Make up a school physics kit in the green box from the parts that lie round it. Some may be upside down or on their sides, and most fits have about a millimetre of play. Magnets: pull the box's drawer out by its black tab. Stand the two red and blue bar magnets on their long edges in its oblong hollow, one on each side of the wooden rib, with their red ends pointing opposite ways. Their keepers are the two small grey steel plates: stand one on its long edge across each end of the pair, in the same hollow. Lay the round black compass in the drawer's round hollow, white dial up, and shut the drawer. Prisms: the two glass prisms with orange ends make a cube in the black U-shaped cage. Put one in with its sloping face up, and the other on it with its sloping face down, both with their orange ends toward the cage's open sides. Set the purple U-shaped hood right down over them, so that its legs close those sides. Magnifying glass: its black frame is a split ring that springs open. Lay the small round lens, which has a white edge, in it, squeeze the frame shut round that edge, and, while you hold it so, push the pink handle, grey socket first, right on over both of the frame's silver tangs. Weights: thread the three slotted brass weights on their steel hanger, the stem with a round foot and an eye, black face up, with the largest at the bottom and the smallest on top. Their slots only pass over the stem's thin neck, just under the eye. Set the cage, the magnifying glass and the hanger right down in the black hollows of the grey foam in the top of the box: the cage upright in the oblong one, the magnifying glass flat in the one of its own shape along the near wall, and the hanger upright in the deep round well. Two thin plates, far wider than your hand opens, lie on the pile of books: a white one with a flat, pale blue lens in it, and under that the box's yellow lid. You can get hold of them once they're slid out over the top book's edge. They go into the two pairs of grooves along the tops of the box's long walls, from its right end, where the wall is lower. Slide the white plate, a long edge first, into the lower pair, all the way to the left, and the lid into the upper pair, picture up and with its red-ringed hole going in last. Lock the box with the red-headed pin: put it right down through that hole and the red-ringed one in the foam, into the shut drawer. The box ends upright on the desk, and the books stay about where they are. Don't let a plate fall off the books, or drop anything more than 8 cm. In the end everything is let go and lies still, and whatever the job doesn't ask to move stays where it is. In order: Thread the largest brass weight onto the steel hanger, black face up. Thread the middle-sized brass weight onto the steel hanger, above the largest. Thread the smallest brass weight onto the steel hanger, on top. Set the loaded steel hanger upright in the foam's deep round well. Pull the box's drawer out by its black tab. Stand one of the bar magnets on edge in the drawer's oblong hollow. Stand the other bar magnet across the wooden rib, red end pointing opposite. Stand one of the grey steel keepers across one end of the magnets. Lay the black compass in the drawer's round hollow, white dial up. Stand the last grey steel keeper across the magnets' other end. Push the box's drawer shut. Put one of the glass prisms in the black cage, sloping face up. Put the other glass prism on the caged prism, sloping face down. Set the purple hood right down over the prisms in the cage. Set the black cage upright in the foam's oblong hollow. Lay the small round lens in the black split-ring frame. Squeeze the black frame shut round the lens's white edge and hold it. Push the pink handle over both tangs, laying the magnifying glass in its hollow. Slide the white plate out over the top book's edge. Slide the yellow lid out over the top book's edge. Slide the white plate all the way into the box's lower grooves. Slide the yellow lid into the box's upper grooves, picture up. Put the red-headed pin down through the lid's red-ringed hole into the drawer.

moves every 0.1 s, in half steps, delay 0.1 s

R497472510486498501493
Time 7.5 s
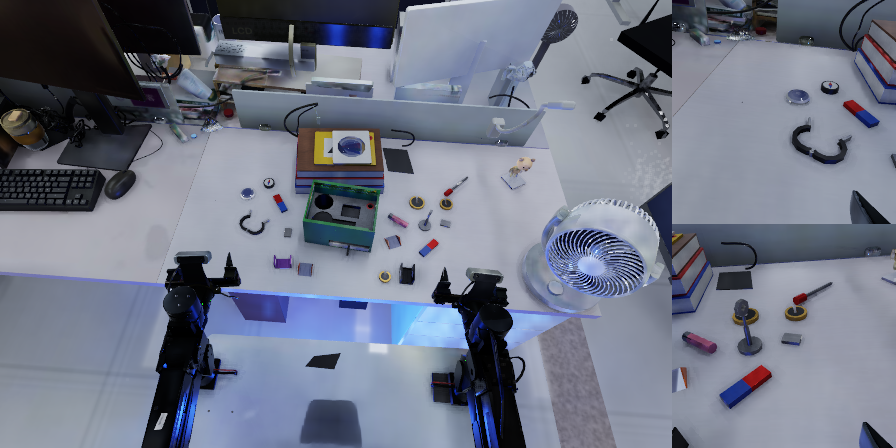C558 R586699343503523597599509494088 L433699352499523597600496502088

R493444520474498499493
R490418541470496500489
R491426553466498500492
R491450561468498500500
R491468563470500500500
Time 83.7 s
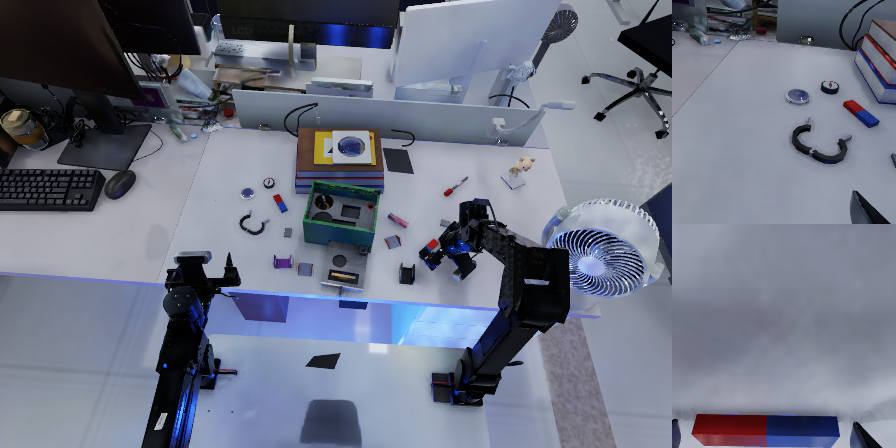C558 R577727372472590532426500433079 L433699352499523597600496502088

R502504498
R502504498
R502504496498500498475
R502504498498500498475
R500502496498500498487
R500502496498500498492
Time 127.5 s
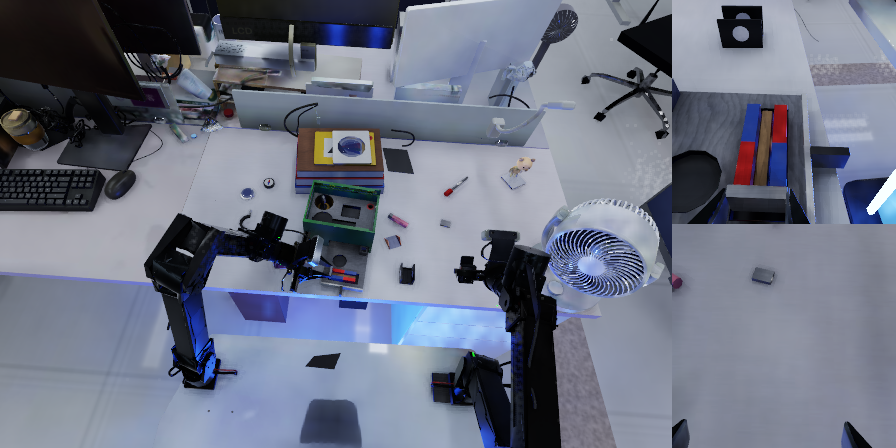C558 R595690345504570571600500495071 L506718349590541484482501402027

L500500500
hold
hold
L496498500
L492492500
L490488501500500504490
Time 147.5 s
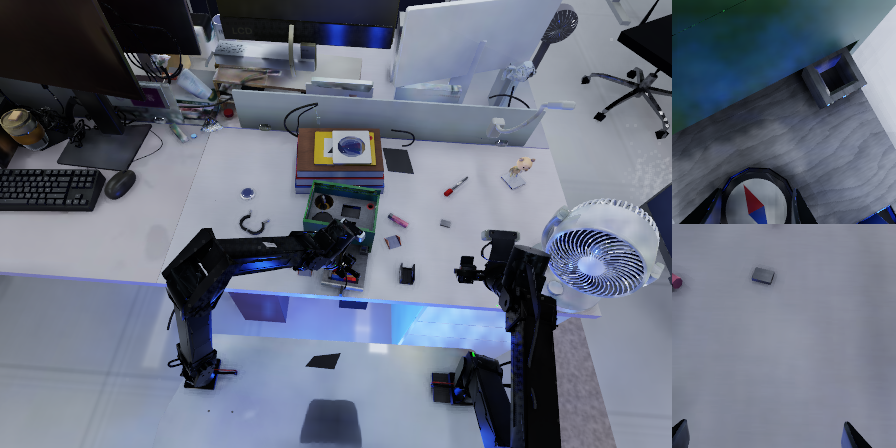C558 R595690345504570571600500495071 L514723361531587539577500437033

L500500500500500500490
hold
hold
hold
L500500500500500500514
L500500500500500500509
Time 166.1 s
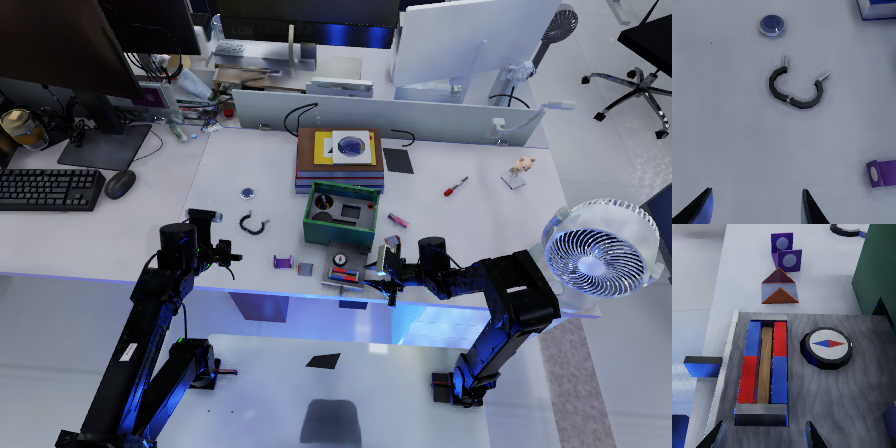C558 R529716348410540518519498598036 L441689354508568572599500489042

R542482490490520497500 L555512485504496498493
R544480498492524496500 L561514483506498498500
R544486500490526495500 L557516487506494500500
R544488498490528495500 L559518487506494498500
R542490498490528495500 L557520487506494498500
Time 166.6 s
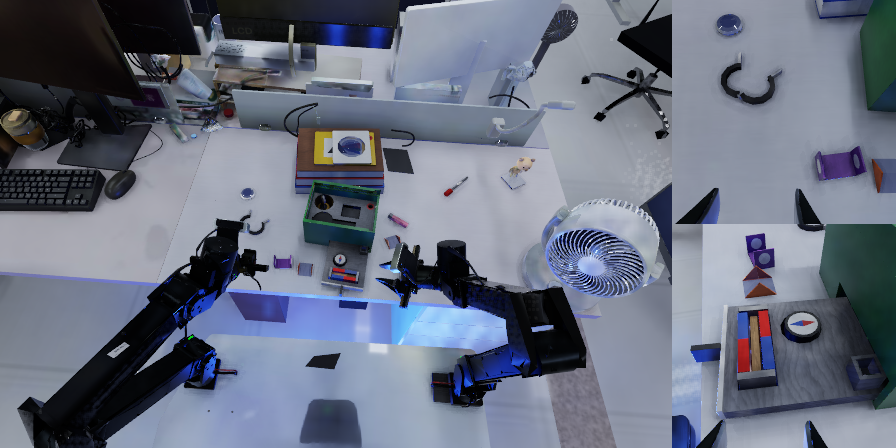C558 R537711347414543529533501594036 L455692350510566574599500487036

R542490500490528497500 L557520487508496498494
R544490500490530497500 L559522487508496500494
R542490500490530495500 L558522489508496500500
R542490500490528495500 L556522489508496498500
R546490500490530495500 L557524487508496498500
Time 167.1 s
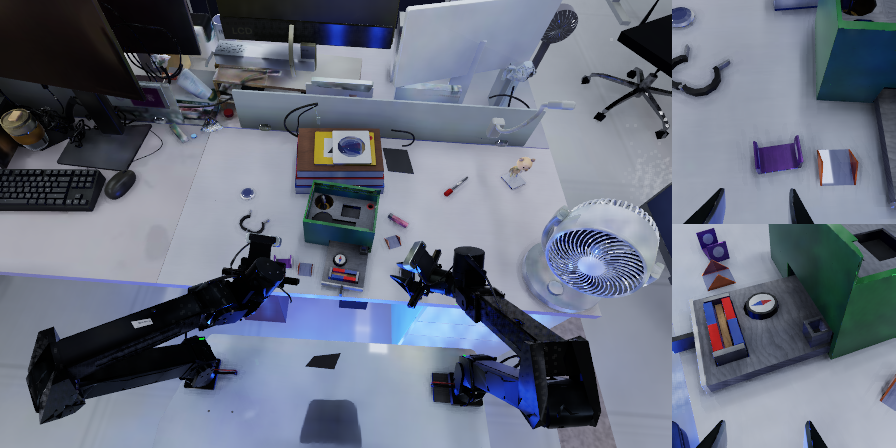C558 R547707347424547545553504585036 L472697347512563577599500485030

R544492498490528497500 L557524487508496498500
R544492498490528497500 L558524489510496499500
R544492498490530495500 L560522491510496497500
R544490498490528495500 L558522489510496497500
R544488500490528497500 L558524489510498497500
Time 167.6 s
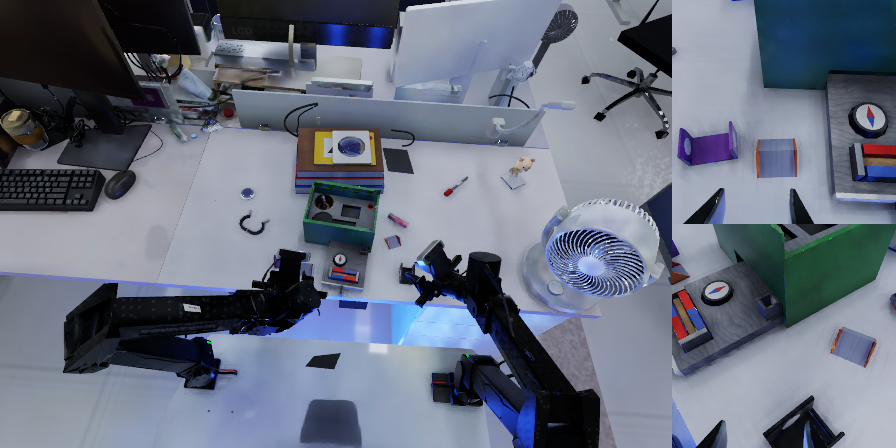C558 R557704346439553559572506569036 L489705342513559580599500484030

R546486500492530496500 L560526489510498497500
R544486500492530496500 L556526491510498497500
R544486500492530494500 L554528491510498497500
R546486500492530494500 L556532491510498499500
R546486500492528496500 L554532489508498500500
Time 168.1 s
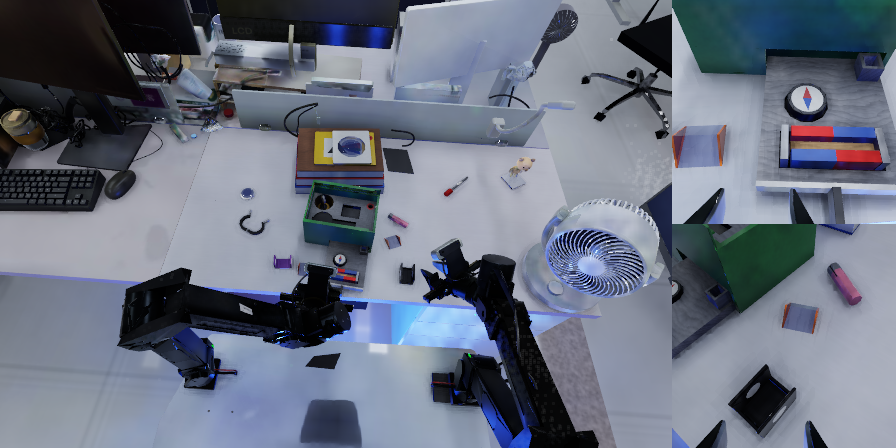C558 R566701346453558567584506554036 L503712339515555582598500482030

R552484499492534496500 L550534489508498500500
R560478499492538494500 L550538491510498499500
R566476499490542493500 L528522495508498500500
R566478497490542493500 L504504500
R544488496492528496500 L492494504
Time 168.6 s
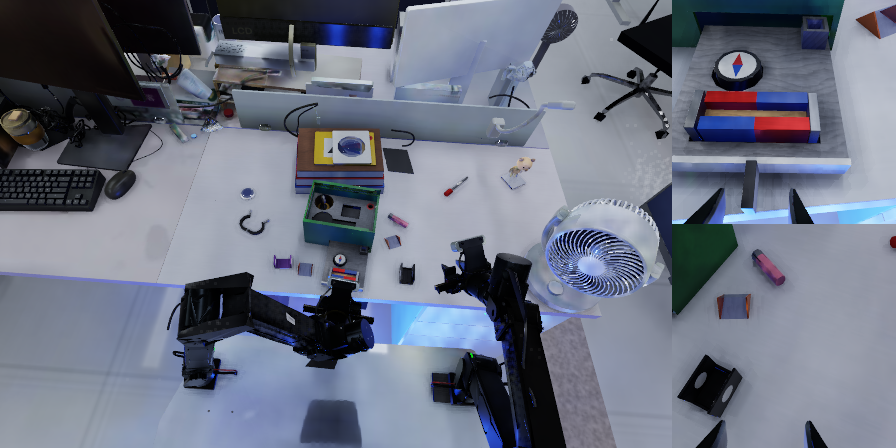C558 R579696346475564573596504528036 L514720336516552584598500481030

R538490496494524496500 L492496504
R540486498494526496500 L492496504
R542484500494528496500 L490498505
R530488498496518498500 L492498502
R524492499498516498500 L494500502
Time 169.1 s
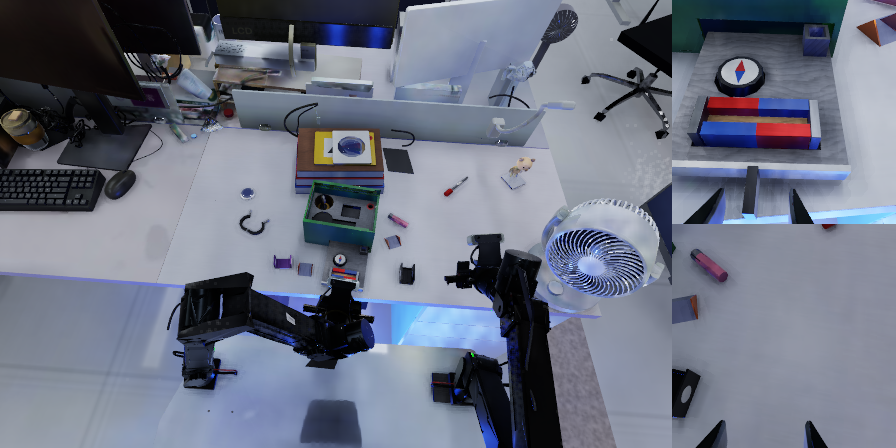C558 R588693346491568573600503510036 L514720337516551585598499482030

R524492499498514496500 L496500500
R524490499498514496500
R522490499498514498500
R520490499498514498500
R520490499498514498500
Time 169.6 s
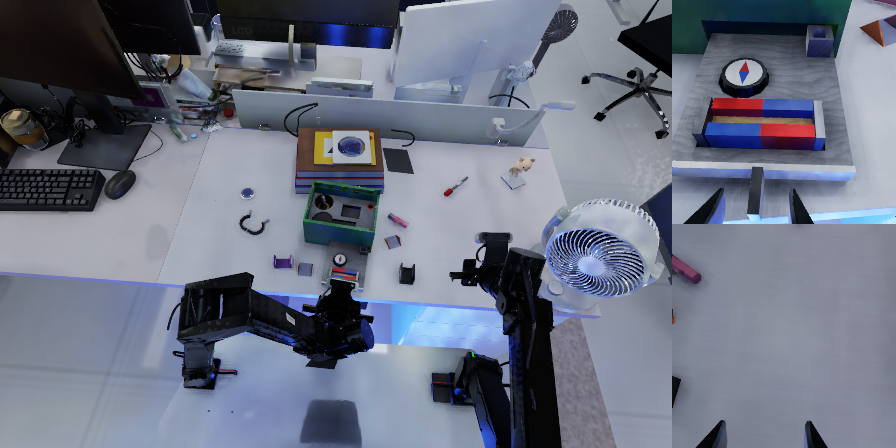C558 R592692345499569572600501500036 L514720337515551585598500483030

R520490501498512496500
R516494499498508498500
R510496499
R506496500
R504496502
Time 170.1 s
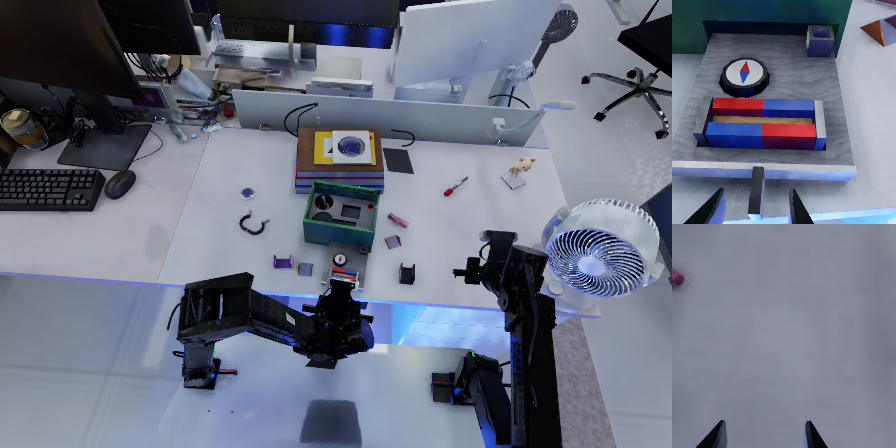C558 R594691345503571571600501495036 L514720337515551585598500483030

R504496500
R506496500
R504496500
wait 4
L501516510
L501532520
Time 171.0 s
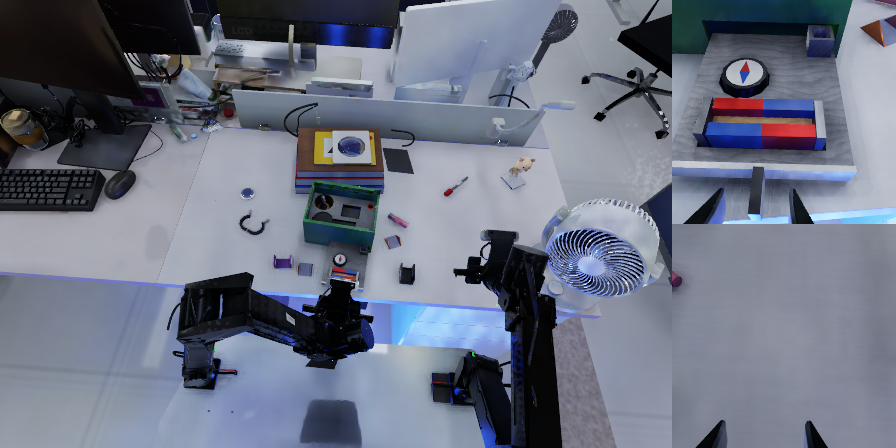C558 R595691345503570571600500495036 L514720337515550585598500483030

L504528534
L510514540
L519504553
L519504565
L522504573
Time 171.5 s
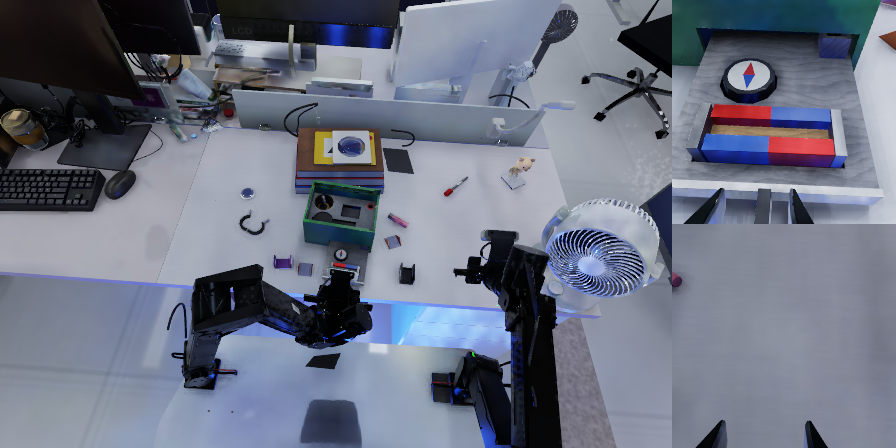C558 R595691345503570571600500495036 L514723349513550586599500485030

L522504571
L516504543
L516504535
L516504537
L518502541
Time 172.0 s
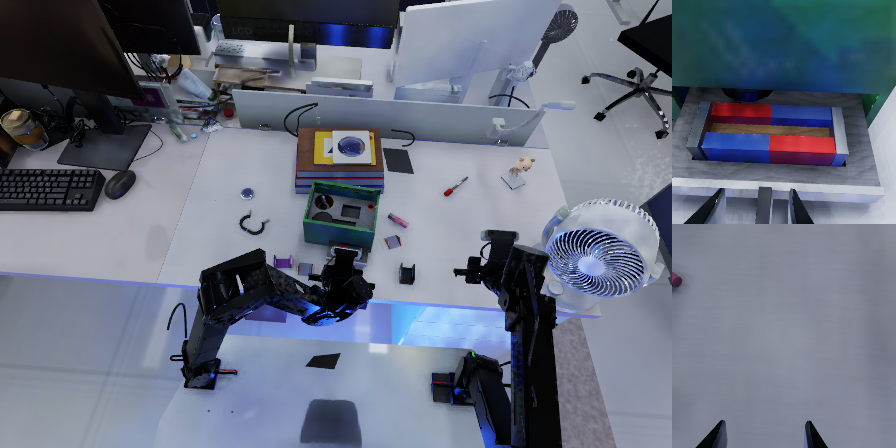C558 R595691345503570571600500495036 L516723360513550585599501484030

L513502527
L513502521
L513502521
L513502517
L513502515
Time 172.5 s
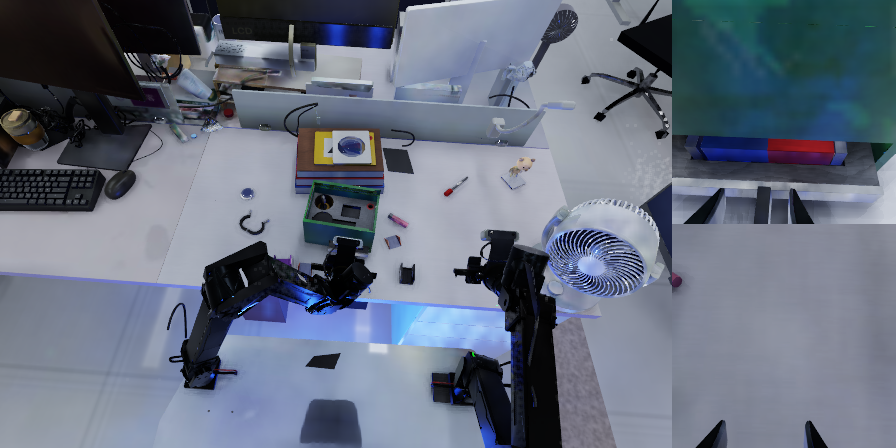C558 R595691345503570571600500495036 L517723366513551585599501484030

L513502515
L513502513
L511502513
L513502515500502498500
L513502515
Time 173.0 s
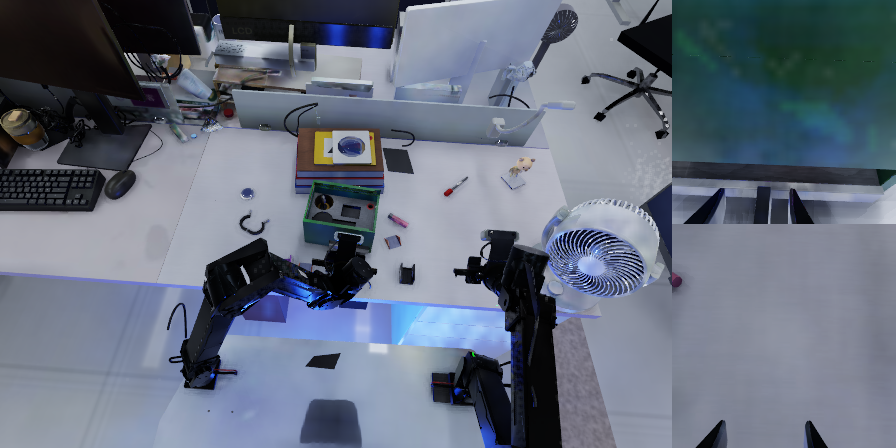C558 R595691345503570571600500495036 L518723370513551585599501484030

L510502507
L508502504
L508502504
L508502504
L508502504
L506502504
L506502502
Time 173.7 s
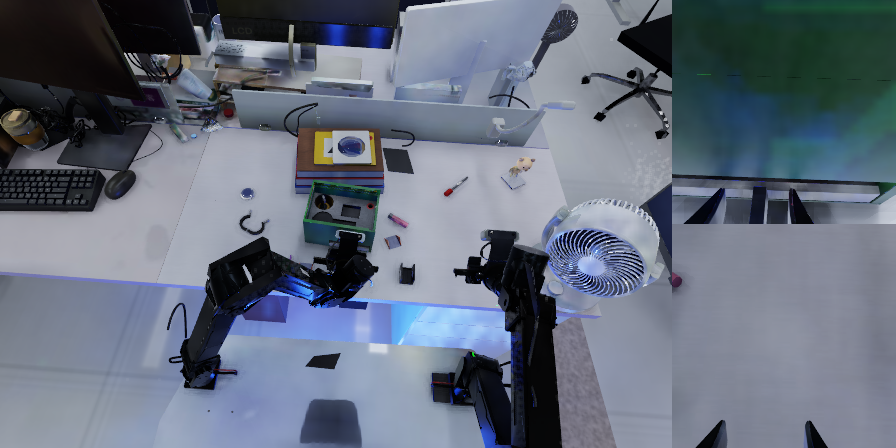C558 R595691345503570571600500495036 L519723371513550586599501484030

L506502502
L504502500
hold
hold
R479514517502494500505 L491484482
R458530532504490500505 L482466465
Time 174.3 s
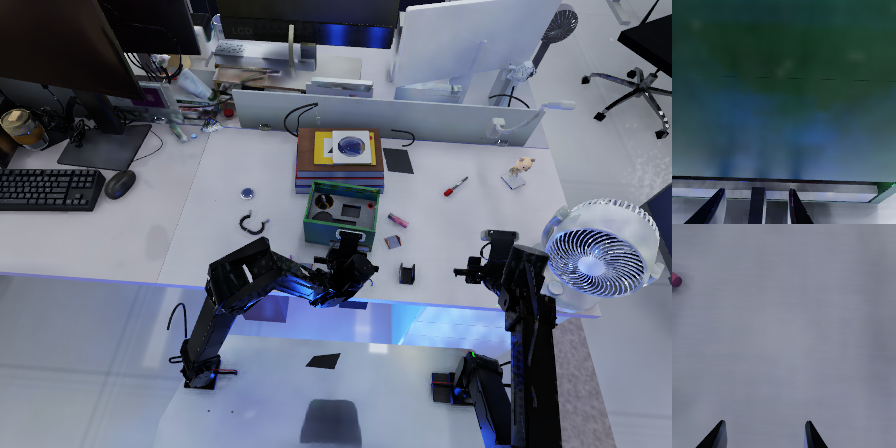C558 R594691346504570571600500495037 L519723371514551585599500483030

R460528530504490500500 L478462467
R462526532504492500507 L461468476498496500500
R456528538506490500507 L435476485494494504500
R448536541506488502500 L429476488494496502500
R448534541506488502507 L429478488494496502500
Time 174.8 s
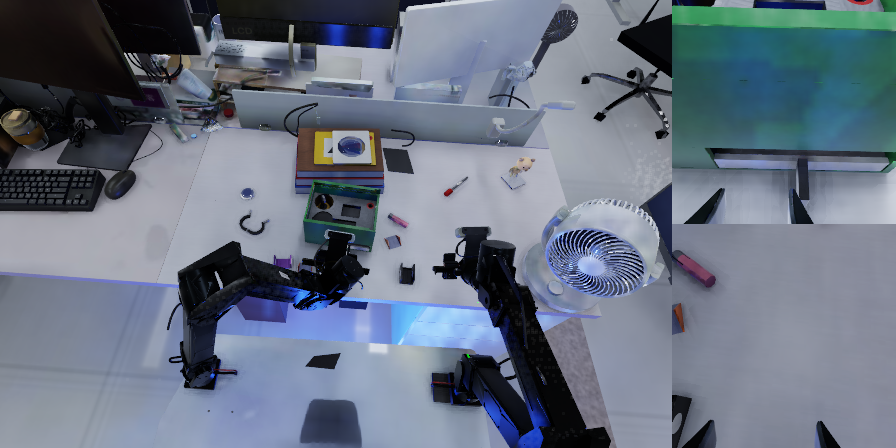C558 R582700354495570572600500506047 L509715366514553584599499484030

R448532543508486502506 L429480488494498502500
R448530543508486500500 L431480488494498502500
R448530543508486500500 L431480488494498504500
R446532543508486502500 L429480486494498504500
R446532541506488502500 L429482488494498504500
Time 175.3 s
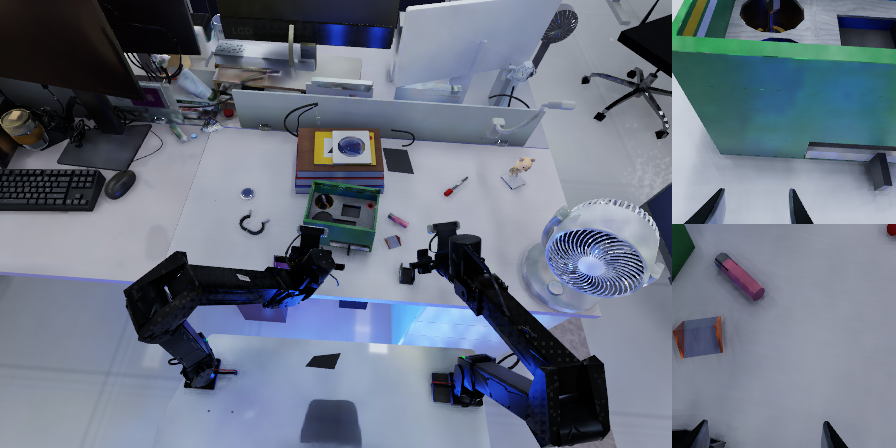C558 R571708362487568572598500517052 L494710364513557581599498486030

R446530541506486502500 L429482488494498504500
R446528543508486502500 L429484486492498506500
R444526543510486501500 L431484486492498506500
R448522539508486502500 L429484486492498506500
R454518536508488502500 L425484484492498504500
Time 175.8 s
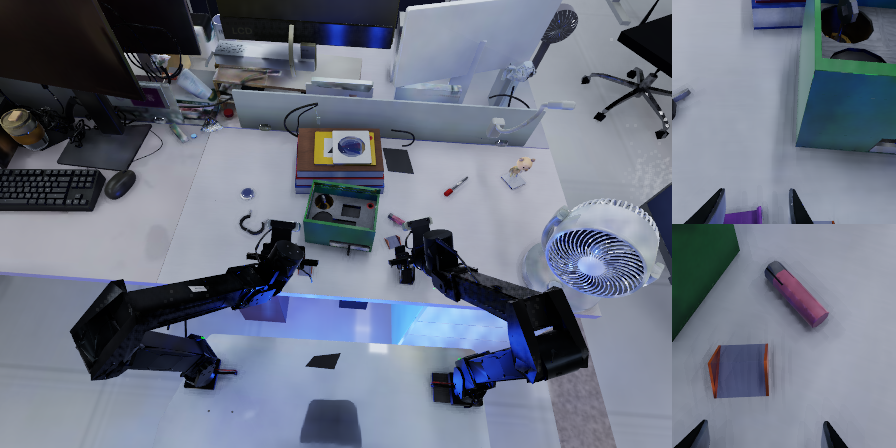C558 R557718372478566572596501529052 L476704362510560579599498489030

R460516530508488502500 L431486484492500504500
R475508517506492500500 L431488484492500506500
R488498507 L429488484492500506500
R494496502 L433488483492500506500
R496498500 L435488483490500507500
